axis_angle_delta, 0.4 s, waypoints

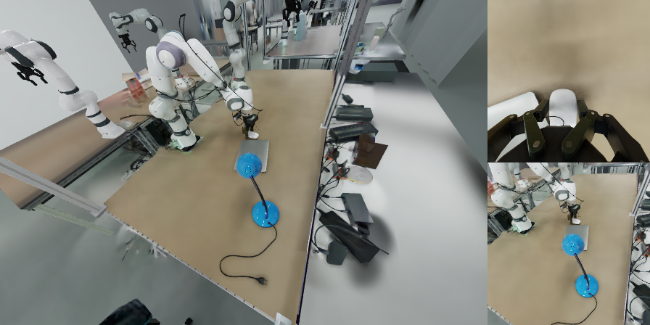R 456 230 18, -1 -1 -100, 11 99 -1, 58. Camera 881 -598 745, -36 56 -75, 90 41 -12

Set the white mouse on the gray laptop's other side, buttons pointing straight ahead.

position: 0.0 0.0 -1.0; rotation: 0.34 -0.91 0.23 0.2; gripper: 4.0
